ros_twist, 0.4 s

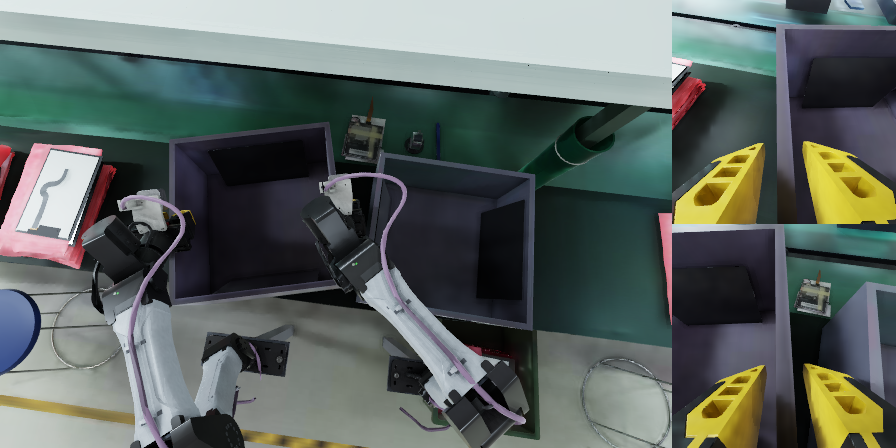R 359 46 174, 69 16 -71, 24 -97 2, 37. L 288 392 184, 73 17 -66, 24 -97 2, 36. Camera 154 19 857, 23 3 -97, 12 -99 -1

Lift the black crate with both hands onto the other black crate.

right_twist: {linear: {x: -0.002, y: 0.000, z: 0.002}, angular: {x: 0.03, y: 0.00, z: 0.00}}
right_gripper: {position: 0.000}
left_twist: {linear: {x: -0.001, y: 0.003, z: 0.001}, angular: {x: 0.00, y: 0.00, z: 0.01}}
left_gripper: {position: 0.000}
